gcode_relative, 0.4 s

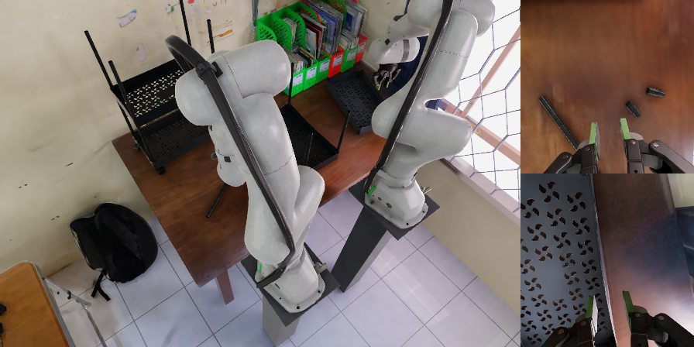R 425 -677 94, -1 -5 -100, -28 -96 6, 36. L 347 125 127, -2 -23 -97, -99 -11 4, 30. Camera -285 499 1219, 46 -32 -83, -57 -82 -1

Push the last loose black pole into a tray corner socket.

T2 G91 G1 X13.5 Y43.2 Z-23.0 A13.2 B1.9 C8.3 S29.6
